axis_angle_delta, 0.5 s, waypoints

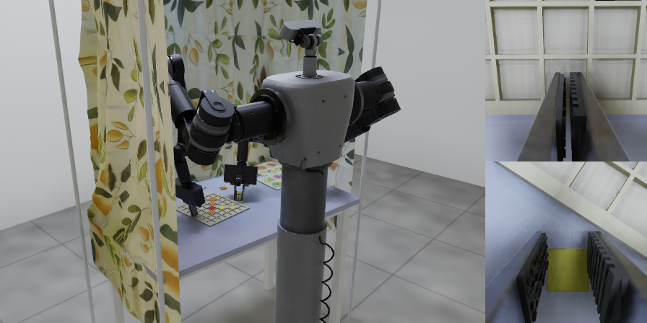R 429 -60 16, -27 33 -90, 78 62 0, 24. L 424 181 21, 3 -24 -97, -99 -10 0, 3. Camera -1028 1153 875, 72 -61 -34, -65 -76 0

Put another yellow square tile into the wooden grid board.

right position: 0.1 0.6 1.6; rotation: 0.06 0.02 -1.00 0.5; gripper: 1.9
left position: -0.1 0.0 0.0; rotation: 0.72 0.27 0.64 0.8; gripper: 0.1
